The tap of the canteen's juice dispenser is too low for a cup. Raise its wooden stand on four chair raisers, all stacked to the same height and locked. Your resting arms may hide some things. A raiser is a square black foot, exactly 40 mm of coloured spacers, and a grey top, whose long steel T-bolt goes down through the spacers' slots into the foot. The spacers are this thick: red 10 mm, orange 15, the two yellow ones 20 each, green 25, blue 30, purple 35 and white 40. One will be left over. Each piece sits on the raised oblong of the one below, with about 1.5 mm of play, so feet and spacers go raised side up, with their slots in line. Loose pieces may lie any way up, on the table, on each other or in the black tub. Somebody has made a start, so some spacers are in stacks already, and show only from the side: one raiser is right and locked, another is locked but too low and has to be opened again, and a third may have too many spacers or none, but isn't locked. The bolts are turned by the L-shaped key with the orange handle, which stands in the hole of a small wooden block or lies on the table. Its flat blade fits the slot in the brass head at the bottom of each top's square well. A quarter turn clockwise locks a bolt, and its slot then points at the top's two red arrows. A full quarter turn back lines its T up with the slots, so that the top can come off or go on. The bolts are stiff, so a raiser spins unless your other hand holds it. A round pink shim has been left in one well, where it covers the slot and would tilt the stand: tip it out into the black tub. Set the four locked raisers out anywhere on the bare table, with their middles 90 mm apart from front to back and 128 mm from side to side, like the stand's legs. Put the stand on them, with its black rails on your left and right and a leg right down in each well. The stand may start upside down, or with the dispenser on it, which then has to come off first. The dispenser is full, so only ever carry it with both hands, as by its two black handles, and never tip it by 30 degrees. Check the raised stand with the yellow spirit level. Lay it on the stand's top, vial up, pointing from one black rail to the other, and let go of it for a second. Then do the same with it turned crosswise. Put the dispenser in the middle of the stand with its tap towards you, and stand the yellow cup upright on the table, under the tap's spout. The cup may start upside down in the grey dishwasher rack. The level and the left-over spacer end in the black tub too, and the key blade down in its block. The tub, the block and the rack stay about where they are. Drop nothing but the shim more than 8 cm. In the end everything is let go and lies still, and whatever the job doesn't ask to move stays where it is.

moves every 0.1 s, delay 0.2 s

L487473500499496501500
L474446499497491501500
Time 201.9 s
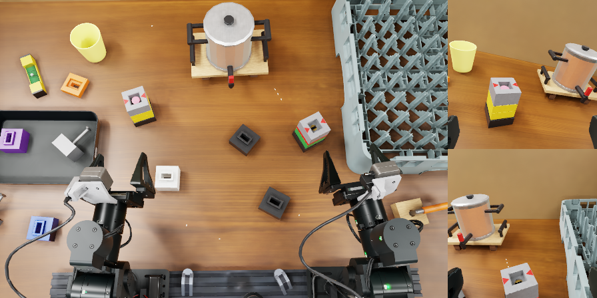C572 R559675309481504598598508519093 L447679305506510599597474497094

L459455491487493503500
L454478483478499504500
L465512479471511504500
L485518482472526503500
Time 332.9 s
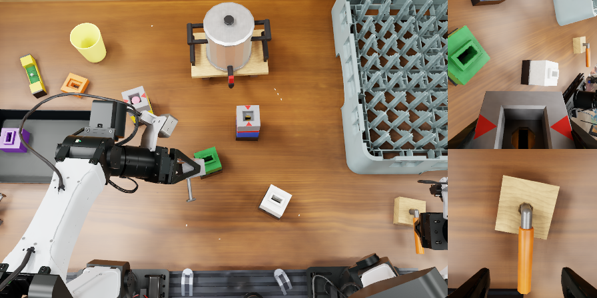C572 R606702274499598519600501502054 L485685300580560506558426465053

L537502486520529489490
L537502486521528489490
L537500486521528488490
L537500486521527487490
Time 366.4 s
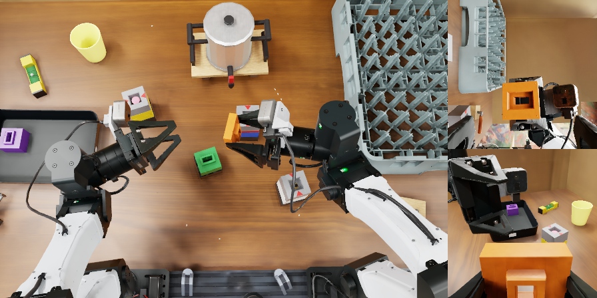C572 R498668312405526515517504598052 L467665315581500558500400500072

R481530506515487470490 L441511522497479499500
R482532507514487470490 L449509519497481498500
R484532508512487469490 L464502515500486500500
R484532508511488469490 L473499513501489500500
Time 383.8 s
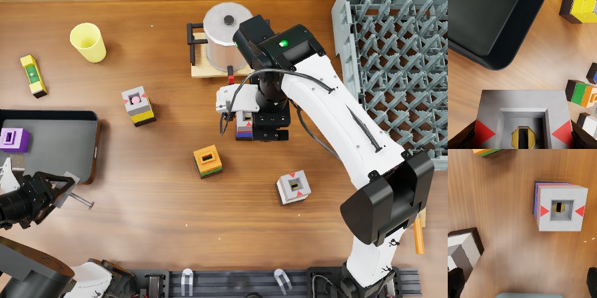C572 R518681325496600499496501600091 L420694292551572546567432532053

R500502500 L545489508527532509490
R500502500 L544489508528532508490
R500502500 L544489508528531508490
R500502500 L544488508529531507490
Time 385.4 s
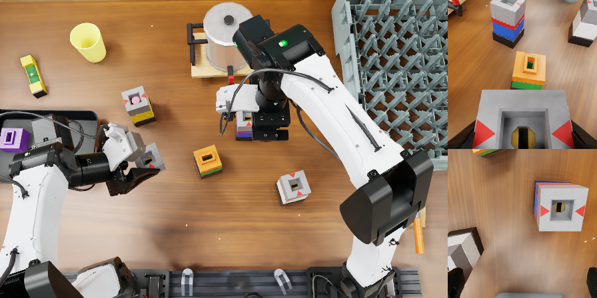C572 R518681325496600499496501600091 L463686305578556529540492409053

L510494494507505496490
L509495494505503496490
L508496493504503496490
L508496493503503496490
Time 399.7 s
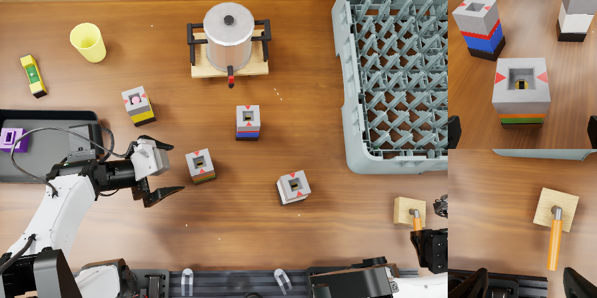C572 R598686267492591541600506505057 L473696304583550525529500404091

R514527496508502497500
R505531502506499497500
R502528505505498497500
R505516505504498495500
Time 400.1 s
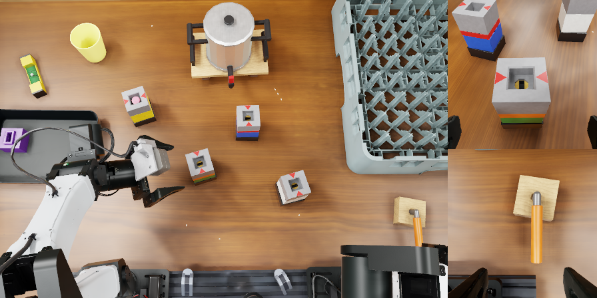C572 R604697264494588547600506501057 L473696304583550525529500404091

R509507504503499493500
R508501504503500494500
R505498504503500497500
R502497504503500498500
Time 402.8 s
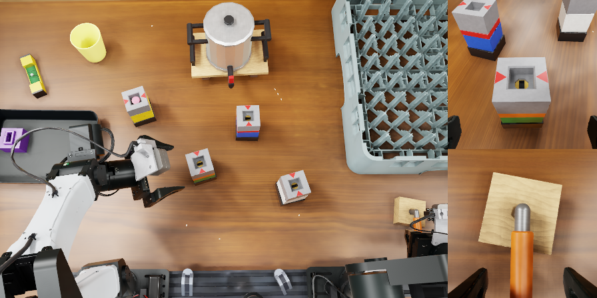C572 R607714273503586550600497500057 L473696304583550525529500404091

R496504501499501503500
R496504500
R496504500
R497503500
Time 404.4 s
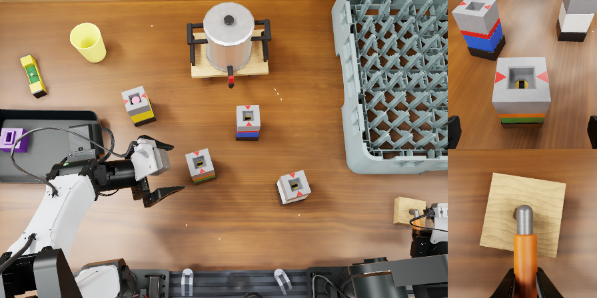C572 R606716273501587550600500498015 L473696304583550525529500404091

R500499500500500500493
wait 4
R502496500501500498490 L499472506505500501490
R504493500501500496490 L498444512510500502490
R508486501501500495490 L504425506512501501495
R511480502501500494490 L511422495509503500500
R512473502501500495490 L533449475500505497500
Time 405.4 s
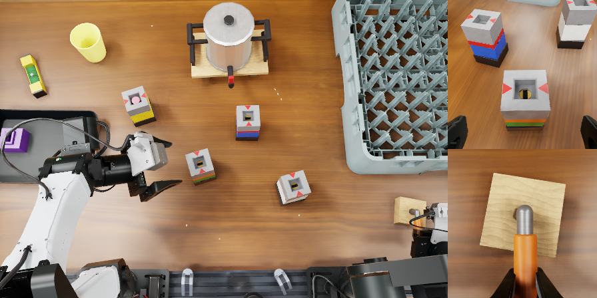C572 R606714273502587549600499498015 L473680305582550528529506404082

R513466503502500494490 L551472466496506495500
R511468503502500495490 L564495463491504494500
R508472502501500496490 L566514463484499493500
R509475502501500496490 L565525470480494495500
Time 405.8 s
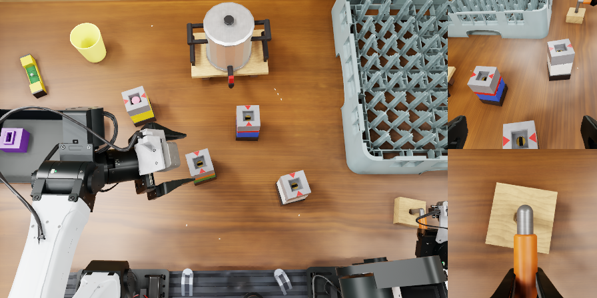C572 R607708273502587549600498498015 L488666298587544523518515403082

R513474503502500494490 L562529476478491498500
R516458503502500492490 L555539485480487501500
R516442504502500491490 L549551492482484504500
R510429506502496491490 L524573500485482506500
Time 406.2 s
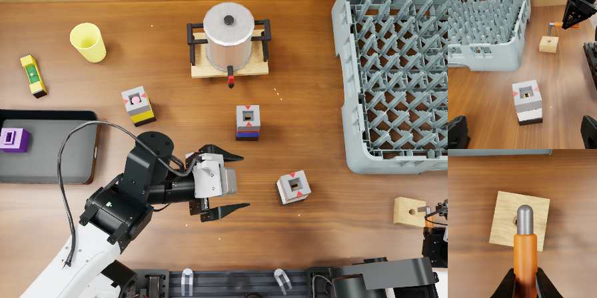C572 R607702273502587549600499498015 L514669289592537514513507401082

R500425507502493494490 L504586506488482507500
R483449512501482497490 L491583507492486507500
R471473517501472498490 L490571503495491505500
R463492518501465500490 L492551501498495503500
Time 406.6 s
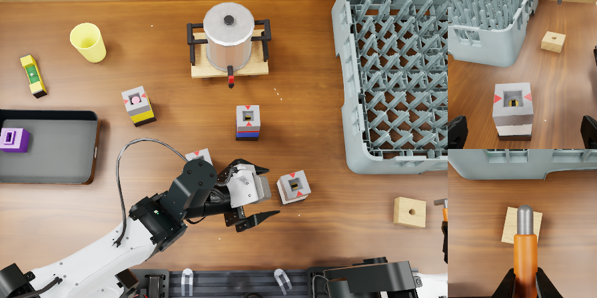C572 R605681275499587549600498505015 L522690290589540522526497403082

R465495518502463499490 L493541499499497502500
R468495518503463497490 L494532499
R468494518503464496490 L495528498500498501500
R468493518503464497490 L496516499501498500500
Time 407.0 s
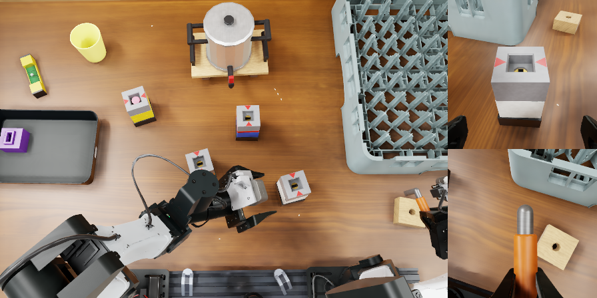C572 R591681280477587543591503542015 L522702291589539525528498404082

R469493517503465498490 L496508500502498499500
R471493518503466498490 L495503499
R471493520504466497490 L494506498
R470492520504467498490 L493508497
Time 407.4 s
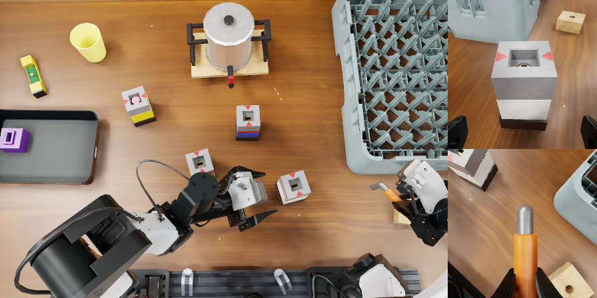C572 R577681285460587528563503578015 L523703292590534527528501404082

R471493521504467498490 L493508497
R471493521504468499490 L493508497
R470493522504468499490 L493508497
R470493523505468499490 L494506498
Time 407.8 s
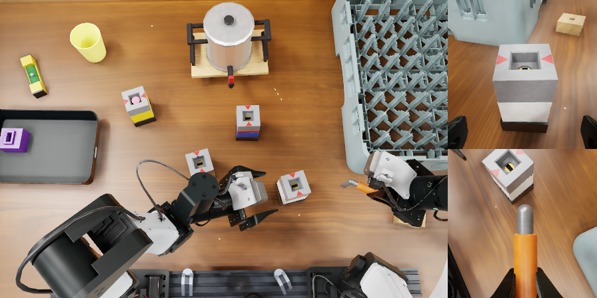C572 R565681290451587510529505596015 L523704292590535527528500404082

R469493524505468499490 L497504499
R470496520504468500490
R470498517503468501490
R476510512503473501490
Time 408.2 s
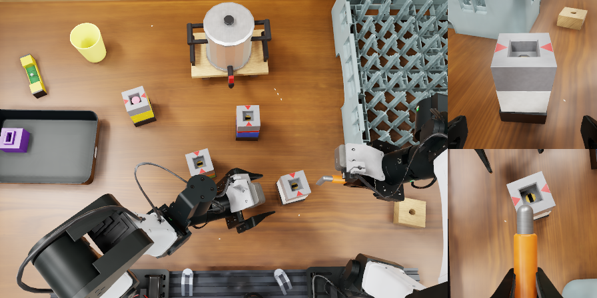C572 R554681295451587492493506600015 L522705292589536528530500405082

R482521508503477501490
R492521508505486500490
R498520507505492500490
R501511504504496501490
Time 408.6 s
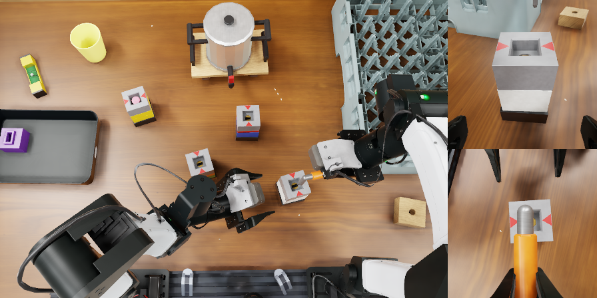C572 R548686298453587484473503596015 L522705292589536528530500405082

R500505501502498501490
R500502500
hold
hold
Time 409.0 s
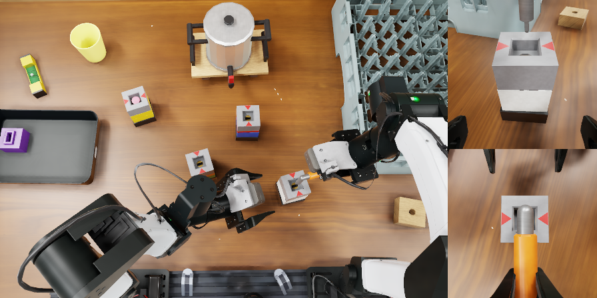C572 R548689299453587485471501596015 L522705292589536528530500405082

hold
hold
hold
hold
hold
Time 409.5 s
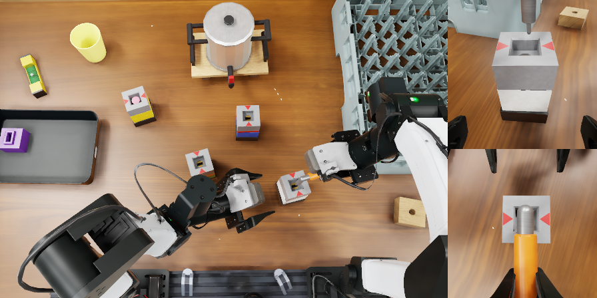C572 R548689299453587485470500595015 L522705292589536528530500405082

L513505503
L526509506500502500500
L533510510
L535501515502500498500
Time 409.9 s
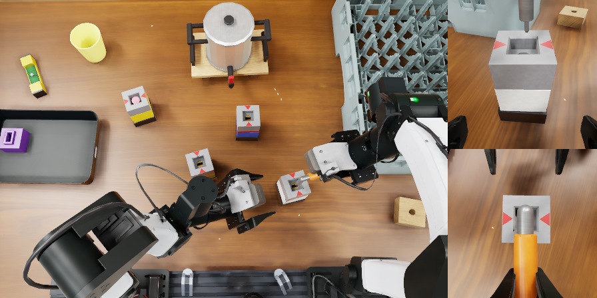C572 R548689299453587485469500595015 L524709291589538526528499404082

L528497514502499497500
L522496512502498497500
L515495510502498497500
L511494508502498498500
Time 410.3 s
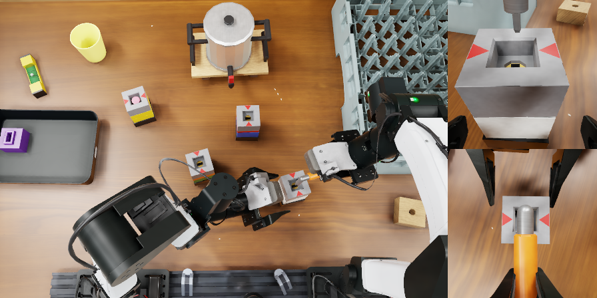C572 R548689299453587485469500595015 L533711294589538525528499404082

L508493507
L508492506
L507493506
L507493506
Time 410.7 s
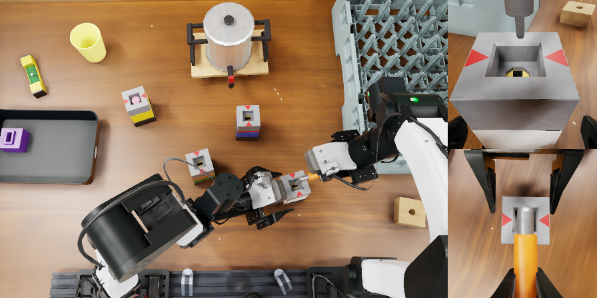C572 R548689299453587485469500595015 L533711294589538526529499404082

L505495504
L503498502
hold
hold
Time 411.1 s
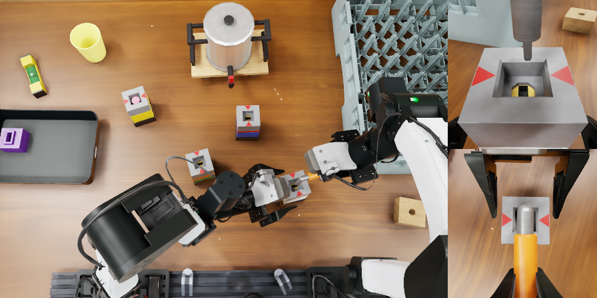C572 R548689299453587485469500595015 L535710295589536527529500404082

hold
hold
L500500500500500500460
L500500500500500500460
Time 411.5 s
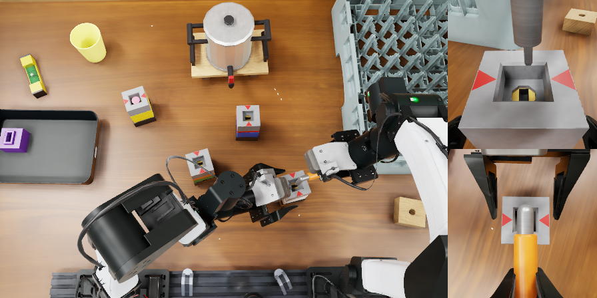C572 R548689299453587485469500595015 L535710296589535528529501404072

L500500500500500500480
L500500500500500500490
L500500500500500500490
L500500500500500500490
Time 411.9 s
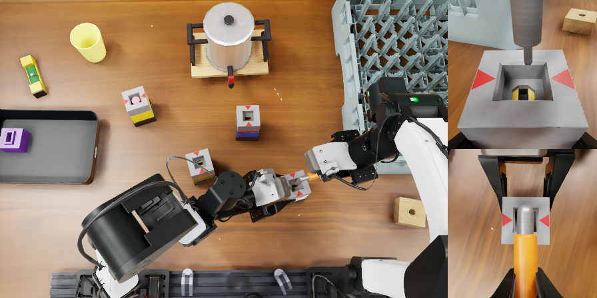C572 R548689299453587485469500595015 L535710296589535528529501404053

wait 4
R499506497502501500490 L500501500
R499512495504502500490
R499512496504502500490
R499506500503503500490
R499502503503502500490
R500500503502502500490
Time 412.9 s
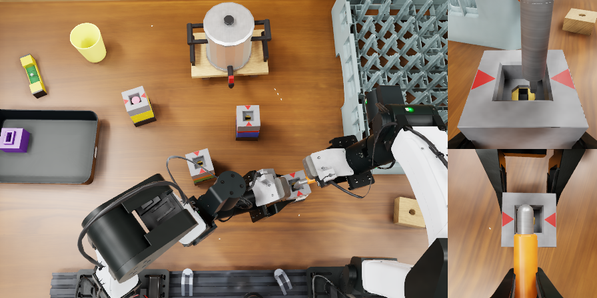C572 R548694299453587489470496595015 L535710296589535528529501404053

R500498502
R500497501
R500497501
R500497501
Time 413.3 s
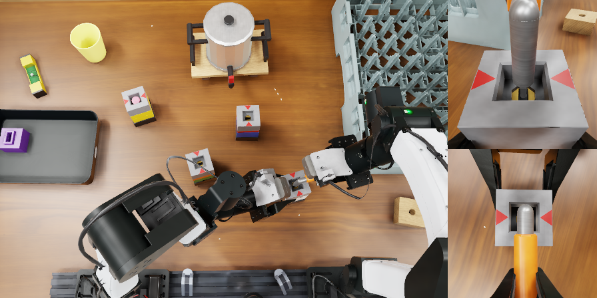C572 R548695299453588490471495595015 L535710296589535528529501404053

R499497501
R499497501
R500497501
R500498501
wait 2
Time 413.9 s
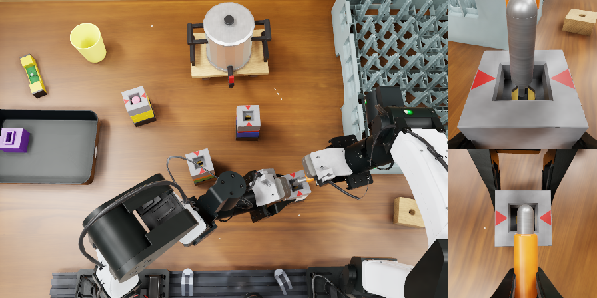C572 R548694299453588491472495596015 L535710296589535528529501404053

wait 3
R501501500
R502502501499501500490
R501505500497501500490
R501508499495501500490
R501511499493501500490
R501514498492500500490
R501511499493500500490
R501508500495500500490
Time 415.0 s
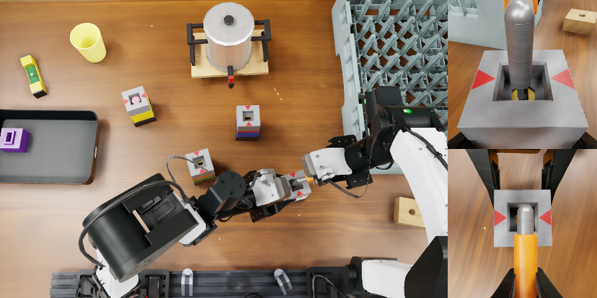C572 R548696299453587487472499596015 L535710296589535528529501404053

R501506501497500500490
R501505501
R501505501
R501504501
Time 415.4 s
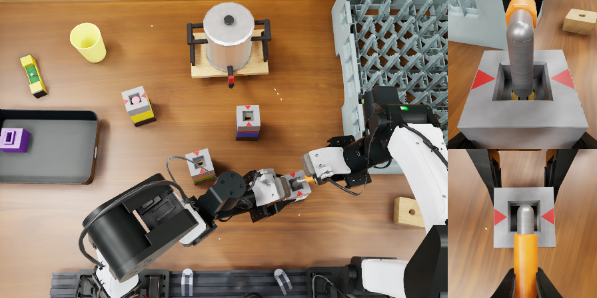C572 R548697299452587487472500596015 L535710296589535528529501404053

R501504501
R501503501
hold
hold
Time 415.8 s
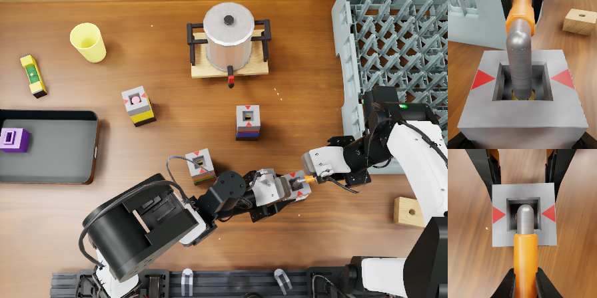C572 R548698299452586485473502596015 L535710296589535528529501404053

hold
R501499493503507500490
R501499485505514500490
R500500479504524500490
R499501478500531501490
R497502479496535502490
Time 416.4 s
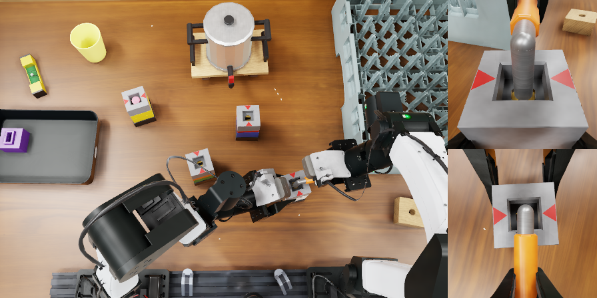C572 R548698297452588499485492599015 L535710296589535528529501404053

R496502479494537503490
R493502480493538504490
R491502480494538505490
R488501482494538506490 L499501501
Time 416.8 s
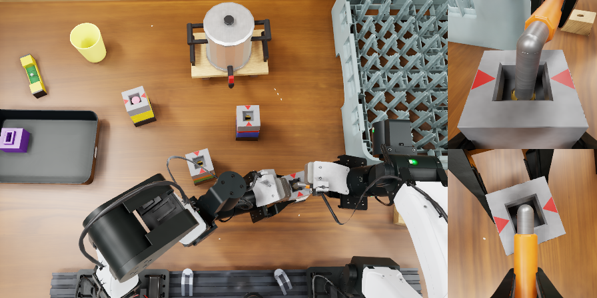C572 R549698293454587515514491598015 L535710295590535527528501404053

R486501482493538507490 L499501501
R484501483493538509490
R482500484493538510490
R480501485492539511490
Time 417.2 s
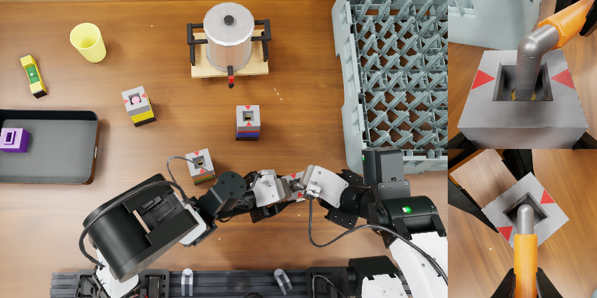C572 R547698289465588533551488585015 L535710295590535527528501404053

R478501486492539511490
R477501488493541511490
R477502490494542511490
R478501493495543512490
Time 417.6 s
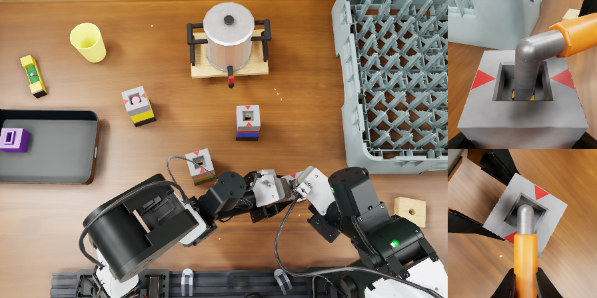C572 R544697286481588544578486562015 L535710295590535527529500404053

R479501494496544512490
R481501496498542512490
R484501498499540512490
R490500499500533512490
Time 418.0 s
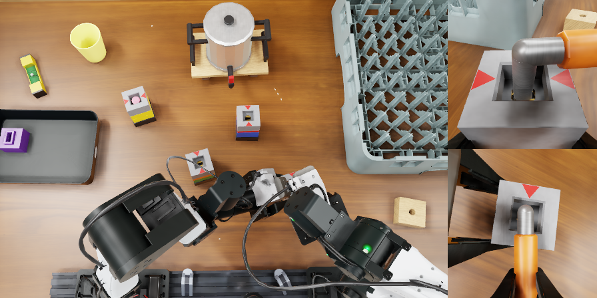C572 R540697285495588548594488532015 L535710296589535528530501405053

R495500499501528511490
R497500500502519509490 L500501498
R498499500502514507490
R499499500501510506490
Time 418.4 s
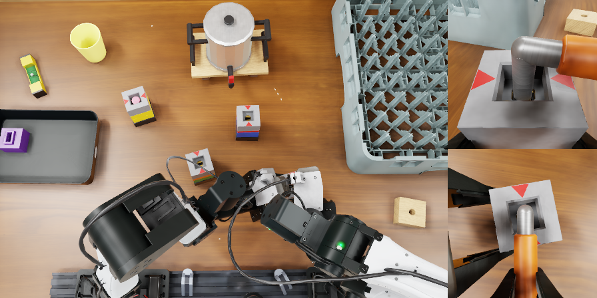C572 R538698285501588548599494508015 L535710296589535528530501405053

R499499500501508505490
R499499500501508504490
R499499500501508504490
R499499501501507504490
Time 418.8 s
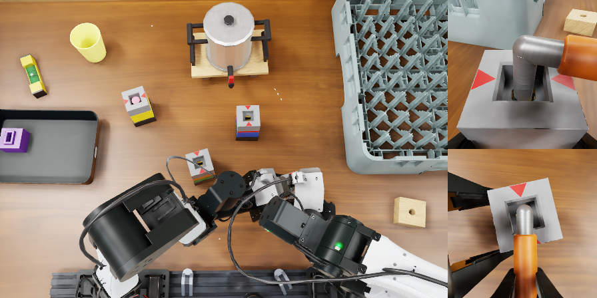C572 R538698285501587549600495506015 L535710296589535528530501404053

R499499501501506504490
R500499501501505503490
R500499501501503502490
hold
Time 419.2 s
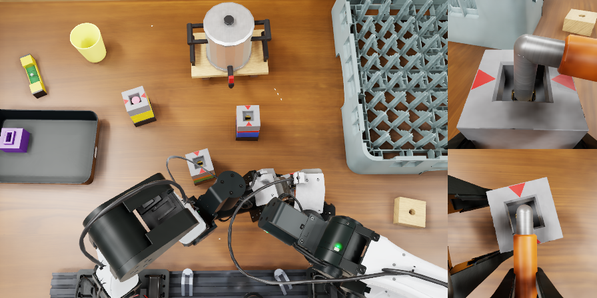C572 R537698284501587549600498502015 L535710296590535527529501404053

hold
hold
hold
hold
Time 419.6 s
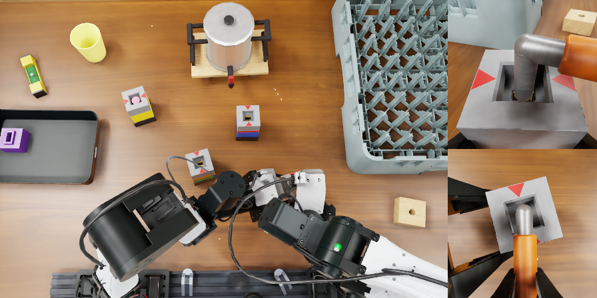C572 R537698284501587548600498501015 L535710296590535527529501404053

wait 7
R506500502501493501490
R511500503502486502490
R510500502501482501490 L500501500499500500530
R507499502502480498490 L500501500499500500530
R502493503504481496490 L500498500500500499518
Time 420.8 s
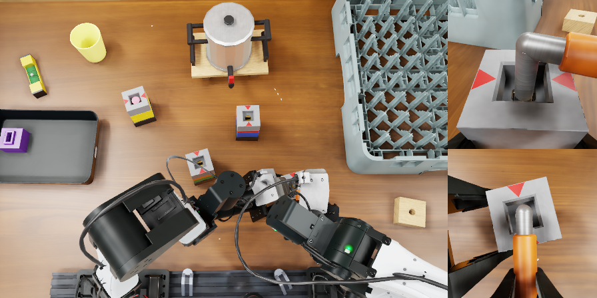C572 R539697285491587549600507505015 L535711295589537527529500404073

R498490500505482496490 L501492501
R498483499503485495490 L486486497502500498500
R498475500502487494490 L471479494503499498500
R498472500500488492490 L466474493503500497500
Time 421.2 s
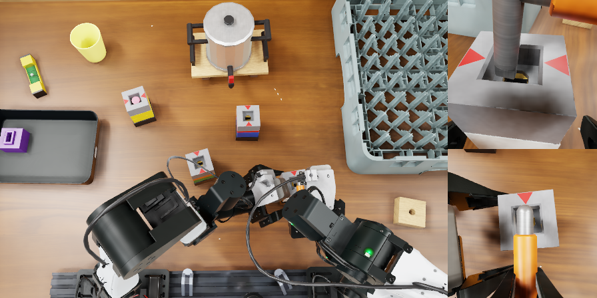C572 R538694286487585551599509511015 L534712294589538526529499404082

R499474500500489492490 L468473496504500496500
R503484498499490491490 L480471499506502495500
R505489498499490491490 L490467501508503494500
R498490504500484492490 L498443507510502492500
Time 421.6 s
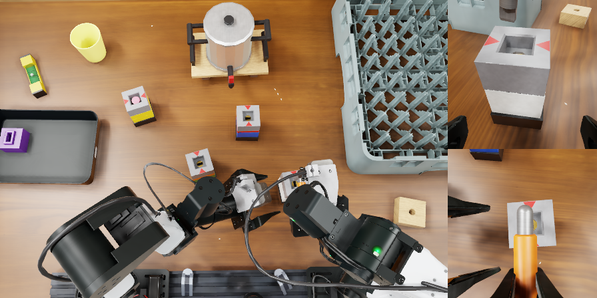C572 R538687286488586549599507512015 L523706291589537528531499405082

R490490510501477493490 L500424508511501491500
R480488515501467493490 L487414515510498492500
R473485517502458494490 L474414522509495493500
R468484518502452494490 L446449525506494496500
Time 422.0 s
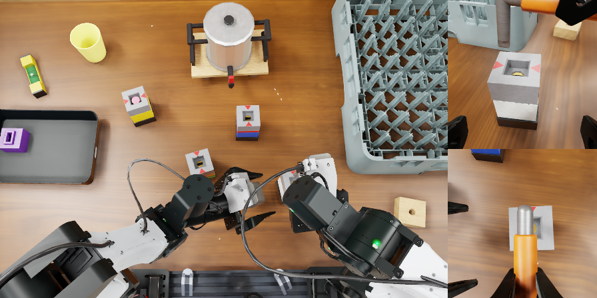C572 R535684290485587547597505522015 L519689292589534530532500405082

R465485515502449494490 L429477526505495497500
R463484514503447494490 L423492525504500497500
R463484513504446496490 L426496518504506496500
R463489512504446497490 L431495510505511493500
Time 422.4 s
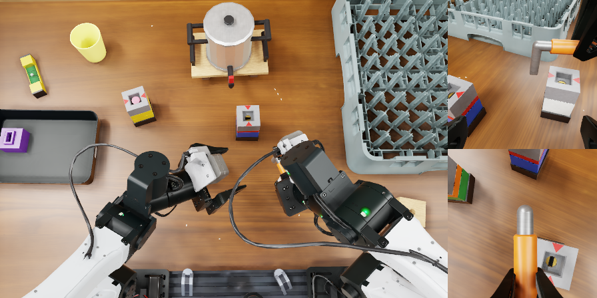C572 R526681297474588539587504550015 L496683303583535543546497411082

R463493511504446498490 L435488509509515490500
R463500510505446499490 L451500501516517488500
R463505511506447501490 L464516498525517488500
R463507511506447502490 L483532492528514492500
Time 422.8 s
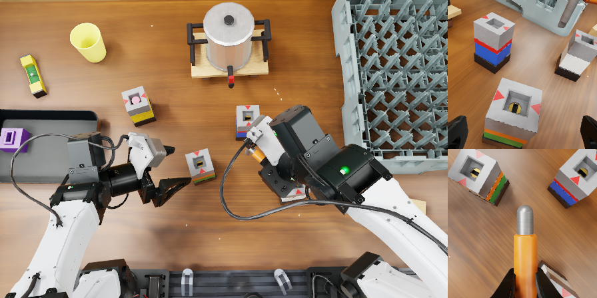C572 R515682304462590522557504582015 L472692303588536530541471414082

R463506512507447503490 L494542492530511496500
R463505512507447504490 L498529501532507501500
R464505511507448505490 L498513508528504502500
R469504506507451505490 L496499510519501500500
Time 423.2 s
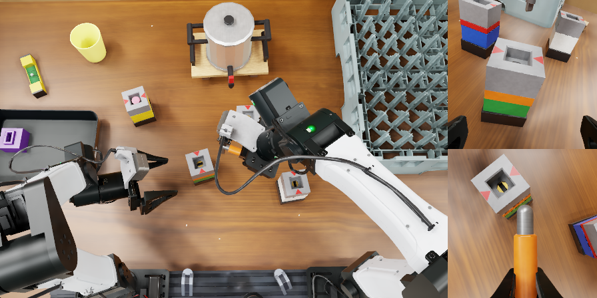C572 R504687310456590504520505598015 L469706300592528526530488405082

R473502503507454506490 L497496506510500498500
R482498496507461506490 L497493506508499498500
R487495492506467507490 L497494506506499498500
R493494490505475506490 L497494506505499498500
